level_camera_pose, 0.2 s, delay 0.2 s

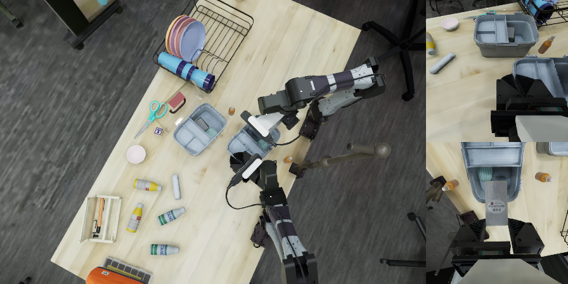R 239 1075 305, -2 100 0, -70 -1 71, 56. L 76 1152 159, -61 51 60, 71 1 71, 4. Camera 1244, -1 98 19, 100 1 0
R560769326498600500430499571056 L519788290439551560571501571004

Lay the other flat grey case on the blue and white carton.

R554778321496600497431499572015 L519788290439551560570501571000
